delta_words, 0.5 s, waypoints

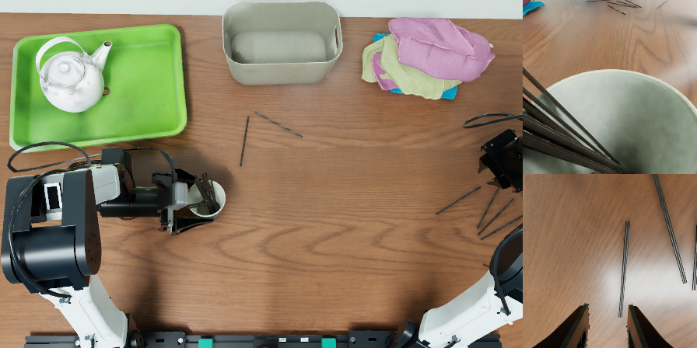R 469 804 282, -1 100 2, 52 2 -85, 21. L -81 840 230, 97 23 7, 7 0 -100, 66. Camera 904, 3 94 33, 100 -3 0

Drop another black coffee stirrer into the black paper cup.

R right 7 down 17 near 6 tipnear 1 cw 1 tipright 1 open 1 L right 0 tipnear 1 ccw 1 close 1
